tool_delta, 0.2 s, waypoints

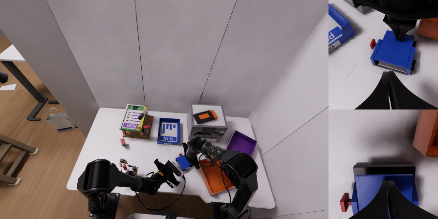R 163 929 345, -1 100 1, 42 1 -91, 0. L 62 863 285, 53 61 59, 70 8 -70, 0. Camera 972, 1 79 62, 100 -2 0

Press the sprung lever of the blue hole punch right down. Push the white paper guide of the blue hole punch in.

R506499509500500500500 L547469483493528512500
